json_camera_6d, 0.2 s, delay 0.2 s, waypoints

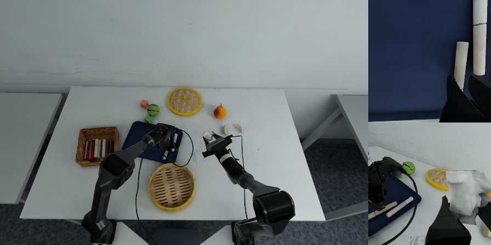R 117 67 985, -43 -62 66, 88 -46 13, 43. L -94 133 1109, 2 43 90, 96 24 -13, 23. Camera 1045, 2 -54 -84
{"right": {"position": [0.117, 0.067, 0.985], "rotation": [-0.224, -0.637, -0.738, 0.876, -0.463, 0.134], "gripper": 0.043}, "left": {"position": [-0.094, 0.133, 1.109], "rotation": [0.275, -0.872, 0.405, 0.961, 0.242, -0.133], "gripper": 0.023}}

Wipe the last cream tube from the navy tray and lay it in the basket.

{"right": {"position": [0.116, 0.067, 0.986], "rotation": [-0.226, -0.638, -0.736, 0.874, -0.467, 0.136], "gripper": 0.038}, "left": {"position": [-0.090, 0.136, 1.122], "rotation": [0.283, -0.871, 0.401, 0.959, 0.248, -0.138], "gripper": 0.023}}
